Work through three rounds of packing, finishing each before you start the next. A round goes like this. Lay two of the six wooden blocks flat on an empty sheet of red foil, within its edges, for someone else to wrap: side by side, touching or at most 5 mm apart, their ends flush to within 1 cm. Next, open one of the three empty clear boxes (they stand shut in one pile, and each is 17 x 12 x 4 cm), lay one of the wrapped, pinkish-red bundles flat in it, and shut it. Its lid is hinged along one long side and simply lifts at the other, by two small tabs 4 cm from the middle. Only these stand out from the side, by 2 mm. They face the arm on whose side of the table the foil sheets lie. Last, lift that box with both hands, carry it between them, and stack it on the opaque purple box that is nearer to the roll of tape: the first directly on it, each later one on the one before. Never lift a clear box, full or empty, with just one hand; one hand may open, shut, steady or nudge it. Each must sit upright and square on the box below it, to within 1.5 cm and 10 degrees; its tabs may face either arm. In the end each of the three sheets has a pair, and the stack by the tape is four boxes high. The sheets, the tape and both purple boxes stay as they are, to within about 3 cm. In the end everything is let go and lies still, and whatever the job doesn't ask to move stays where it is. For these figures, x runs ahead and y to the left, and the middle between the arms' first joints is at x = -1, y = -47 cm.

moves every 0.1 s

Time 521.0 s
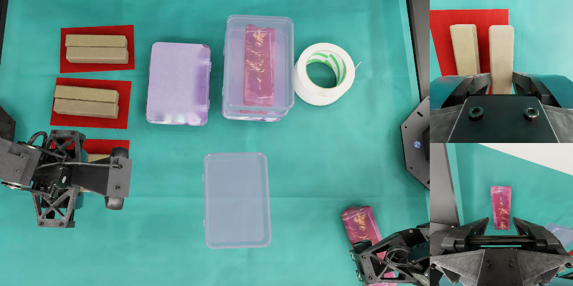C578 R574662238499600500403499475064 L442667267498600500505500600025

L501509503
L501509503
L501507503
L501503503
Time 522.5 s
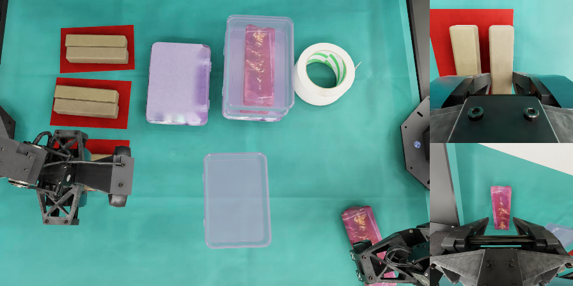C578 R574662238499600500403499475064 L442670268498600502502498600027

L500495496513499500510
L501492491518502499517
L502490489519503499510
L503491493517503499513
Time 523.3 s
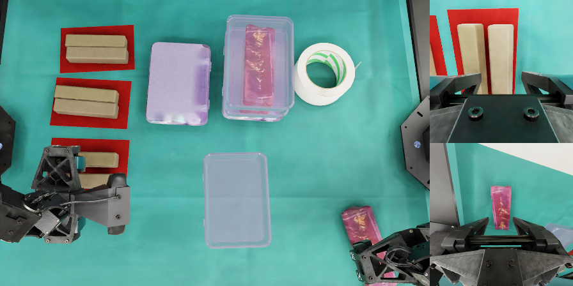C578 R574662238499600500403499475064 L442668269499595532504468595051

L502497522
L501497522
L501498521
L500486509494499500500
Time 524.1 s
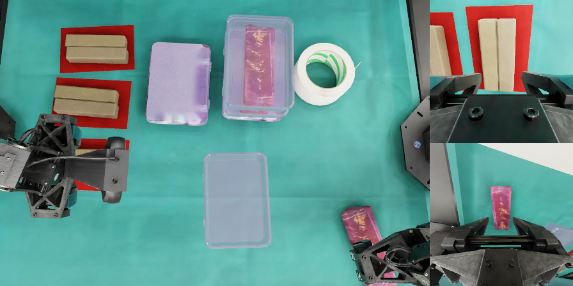C578 R574662238499600500403499475064 L442657273494599513505487599051

L510474487487504498500
L515479485488512494500
L520485485491516490513
L523490487494518487513
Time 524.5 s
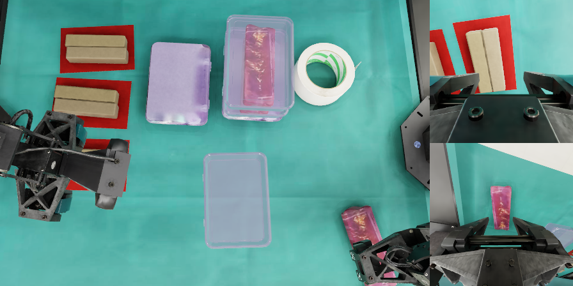C578 R574662238499600500403499475064 L445652269500600501519499598060

L524494487496519486508
L523496486497519486500
L522497486498520486500
L520498486499520486500
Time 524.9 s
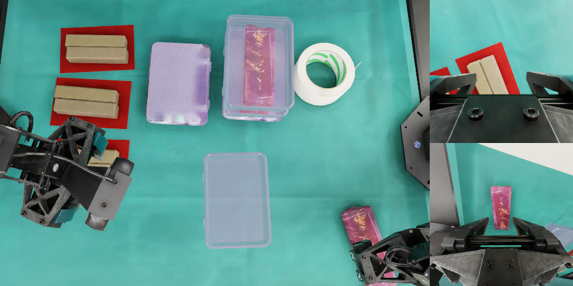C578 R574662238499600500403499475064 L453651267515599497541496591064

L519499486500520486500
L518500486500520486500
L518500486501520486500
L518500486501519486500
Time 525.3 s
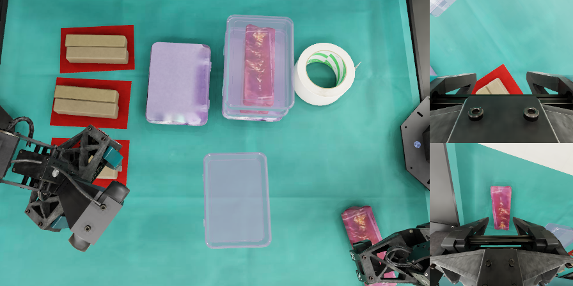C578 R574662238499600500403499475064 L460651263531595493560487579064

L518501486502519486500
L519501486502519486500
L518502486503518486500
L518501486503518485500
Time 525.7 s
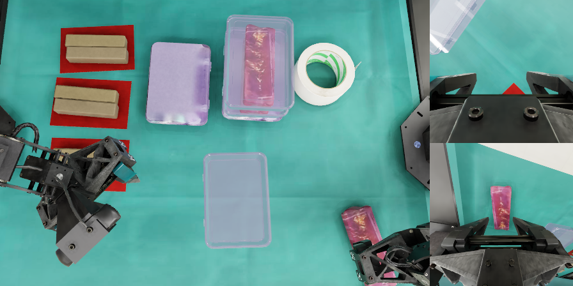C578 R574662238499600500403499475064 L466652260544589488573473563064

L518501485504517485500
L519501486505517485500
L518501485505517485500
L519500485505517484500
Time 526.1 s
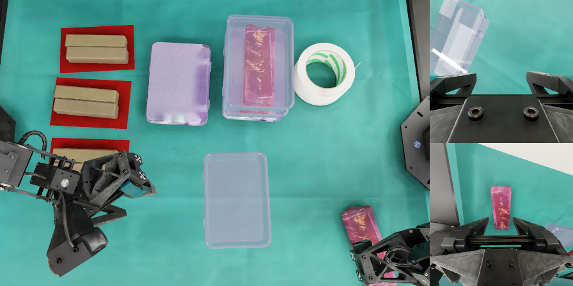C578 R574662238499600500403499475064 L473653257557581483578455544064

L518501486506515484500
L518500486506514484500
R499504500 L518500485507515484500
R499508500 L518500485507515483500
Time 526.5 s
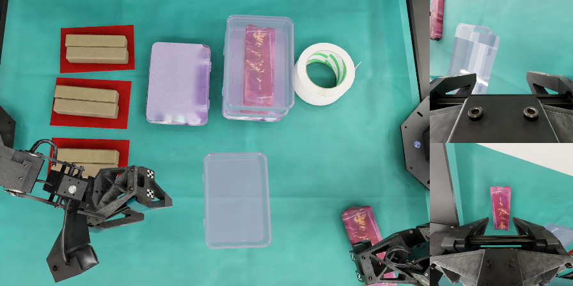C578 R574662237498600500403498475064 L480654254568570479573437526064

R500512501 L518500485508515483500
R501513502 L519500485508515483500
R502514503 L521504487510509483500
R502514503 L524506488512504482500
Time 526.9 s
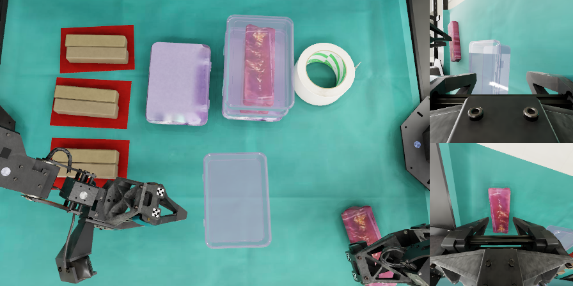C578 R573665237498600499403498475064 L487656251577559477561421504064

R502513503 L524507490510496486500
R502512503 L523505493506490489500
R502510503 L519504495504489492500
R502508504 L515501496502491494500
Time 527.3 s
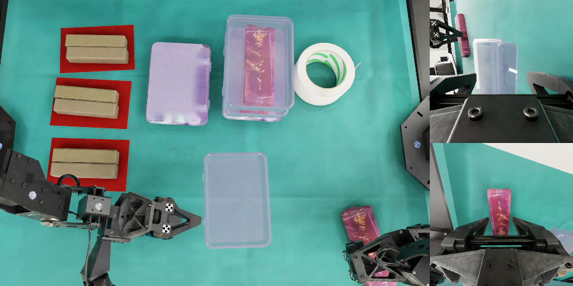C578 R573668237498600499403498475064 L493660250585552490552415499064

R502507503 L513500496501493495500
R503507504 L511499496501494496500
R502508504 L510498495501495496500
R502507504 L510498494501495496500
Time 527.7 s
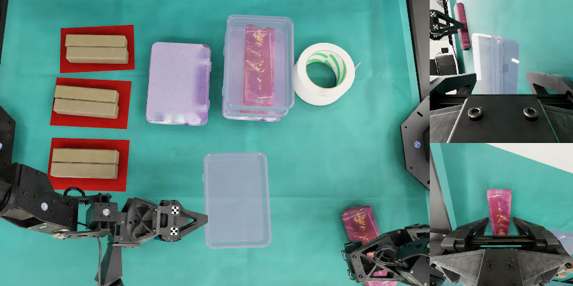C578 R573669237498600499403498475064 L496662250587550498550413500064

R503507504 L510498495501495496500
R502507504 L509499495501495496500
R502506504 L506497494500497496500
R502505504 L504495494499498497500
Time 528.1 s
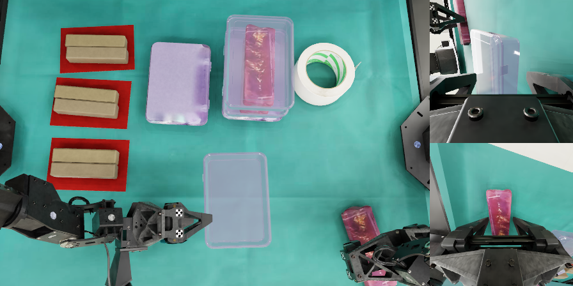C578 R573670237498600499403498475064 L498664251588548504548412500064

R502504504 L503493494
R502503504 L503492493
R503503504 L503493493
R503503504 L503493494
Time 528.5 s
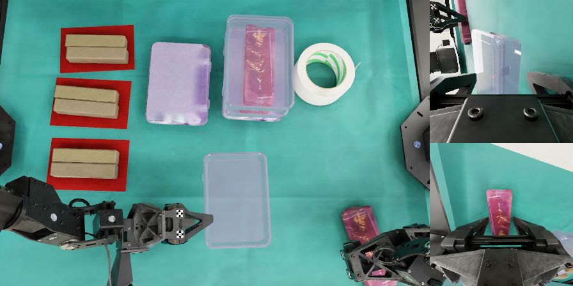C578 R574671237498600499403498475064 L498664250588548504548412501064

R502503503 L502494495
R502502502 L501495496
L501496498
L501497499
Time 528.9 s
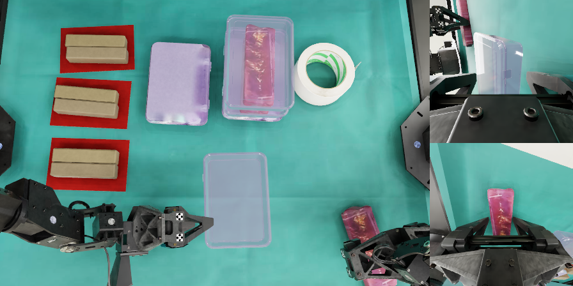C578 R574671238499600500403499475064 L498663249588547504547412501064

L501498500
L501497499
L500498501
L500498501
L500498500
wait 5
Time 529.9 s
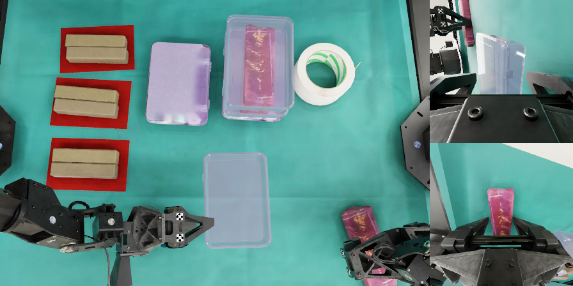C578 R574671238499600500403499475064 L498662249588546503546411501064

R499500500500500500476 L505500501
R499500500500500500476 L511499500
R500500500500500500485 L513499500
R500500500500500500488 L513498502
